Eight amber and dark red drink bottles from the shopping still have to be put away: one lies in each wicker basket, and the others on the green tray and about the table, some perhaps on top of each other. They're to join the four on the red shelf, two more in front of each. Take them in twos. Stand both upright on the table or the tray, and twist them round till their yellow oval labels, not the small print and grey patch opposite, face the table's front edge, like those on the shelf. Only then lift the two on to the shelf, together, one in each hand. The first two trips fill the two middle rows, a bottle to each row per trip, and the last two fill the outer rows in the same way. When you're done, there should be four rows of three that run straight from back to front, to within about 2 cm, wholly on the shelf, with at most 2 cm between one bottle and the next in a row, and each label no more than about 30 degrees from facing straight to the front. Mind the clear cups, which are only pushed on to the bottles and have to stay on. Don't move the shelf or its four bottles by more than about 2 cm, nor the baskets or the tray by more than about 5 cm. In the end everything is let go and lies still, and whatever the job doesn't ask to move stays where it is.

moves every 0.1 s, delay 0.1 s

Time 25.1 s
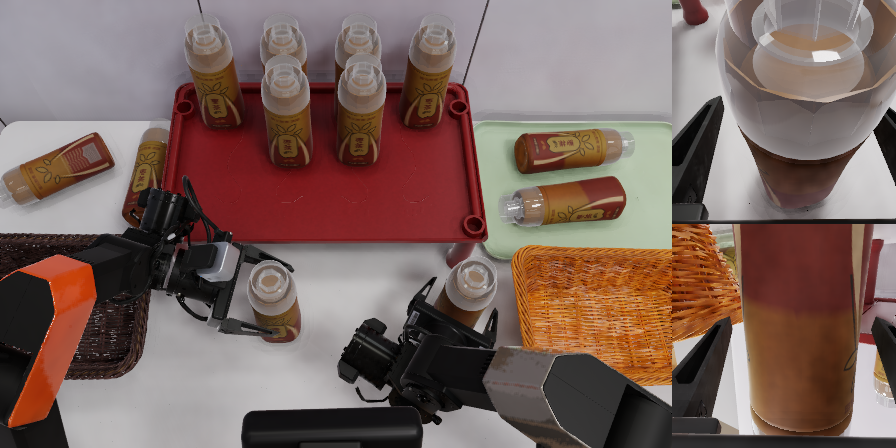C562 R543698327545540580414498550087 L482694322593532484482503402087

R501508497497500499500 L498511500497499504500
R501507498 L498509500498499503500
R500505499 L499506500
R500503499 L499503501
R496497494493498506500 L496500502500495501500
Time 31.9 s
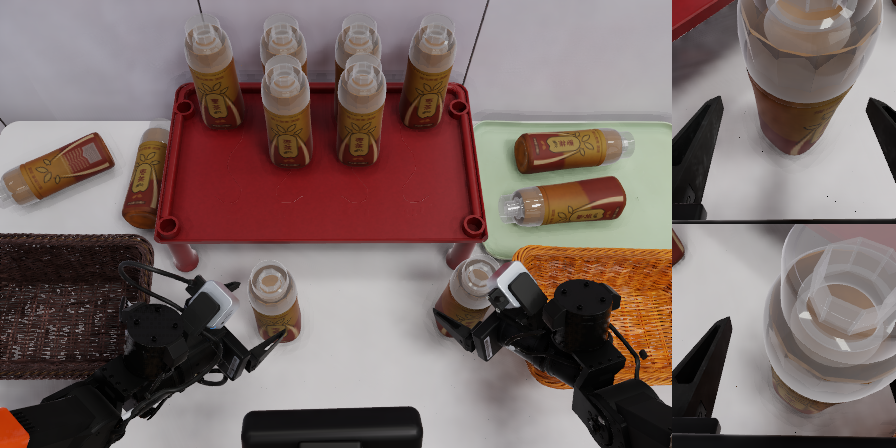C562 R539690326439546564572501569088 L474692320561548562571500430088

R502500503
R501500502
R501500502
hold
L508500506500497500500
L516500513500494500500
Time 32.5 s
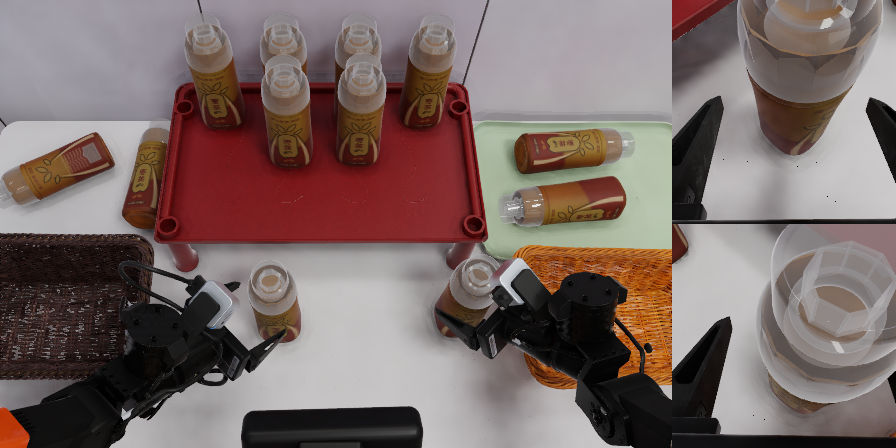C562 R539690326437547562571500571088 L474691320561548563572500431088

R504500502 L519501514500495500500
R507500503 L517505512500496501500
R505500502500500500462 L510504507500498501462
R502500501500500500462 L505503503500500501462
R500500500500500500476 L501502501500500500475
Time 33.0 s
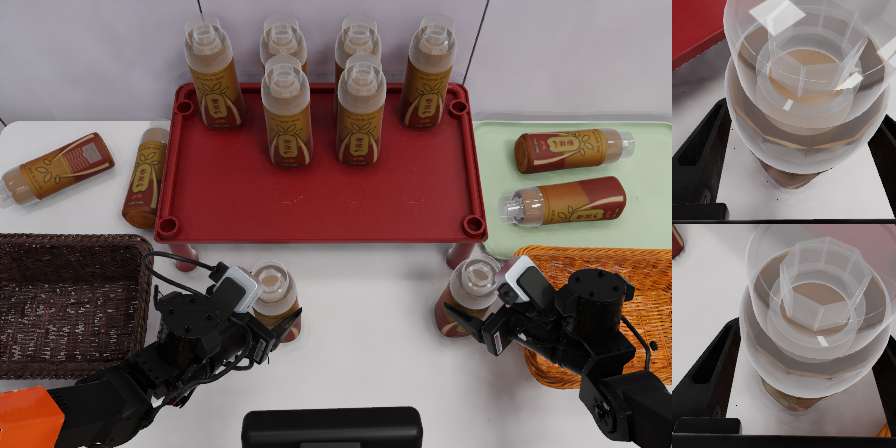C562 R541690327437546562570500571069 L480691325556548568577500436070

R500501500499500500488 L500500501500500500487
R500500500499500500488 L500500501500500500487
R500500500500500500488 L500500501500500500487
hold
hold
